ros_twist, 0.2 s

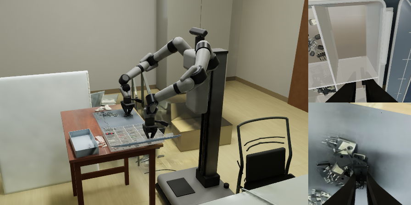R 423 -205 18, 1 0 -100, -19 98 0, 14. L 406 237 25, 4 17 -99, 3 99 17, 12. Camera 911 1702 823, -32 -88 -34, -94 34 0

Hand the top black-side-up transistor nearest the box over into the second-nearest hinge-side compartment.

right_twist: {linear: {x: -0.003, y: 0.001, z: 0.046}, angular: {x: 0.00, y: 0.00, z: 0.00}}
right_gripper: {position: 0.008}
left_twist: {linear: {x: 0.012, y: -0.025, z: -0.019}, angular: {x: -0.40, y: 0.00, z: -0.01}}
left_gripper: {position: 0.019}
